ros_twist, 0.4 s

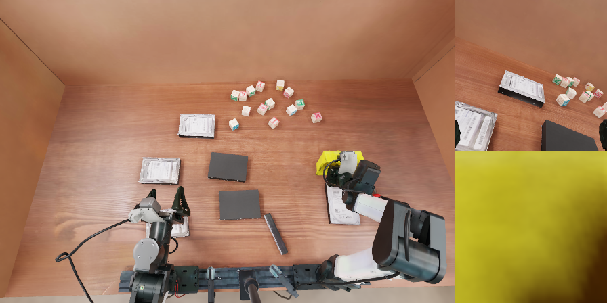R 363 -346 17, 71 -1 -71, -2 -100 0, 20. L 239 230 185, 100 -6 -7, -3 -92 39, 91. Camera 74 56 881, 38 0 -92, -1 -100 0

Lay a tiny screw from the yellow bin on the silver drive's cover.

right_twist: {linear: {x: 0.000, y: 0.002, z: 0.002}, angular: {x: 0.00, y: 0.00, z: 0.00}}
right_gripper: {position: 0.010}
left_twist: {linear: {x: 0.000, y: 0.000, z: 0.000}, angular: {x: 0.00, y: 0.00, z: 0.00}}
left_gripper: {position: 0.091}
